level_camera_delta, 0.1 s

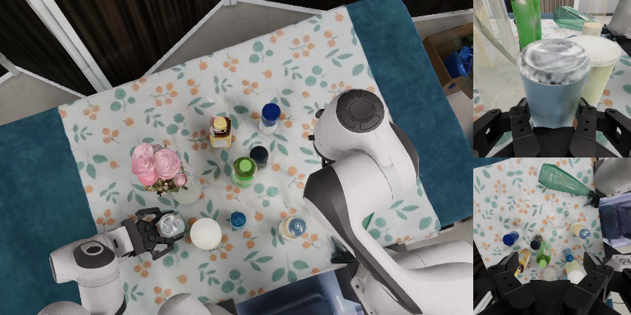R 184 1117 216, 0 100 0, 11 0 -99, 85. L -152 1510 96, 81 47 34, 38 1 -92, 50. Camera 1591, 1 98 18, 100 -1 0

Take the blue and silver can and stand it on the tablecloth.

R500500500500500500499 L498509501500502499460
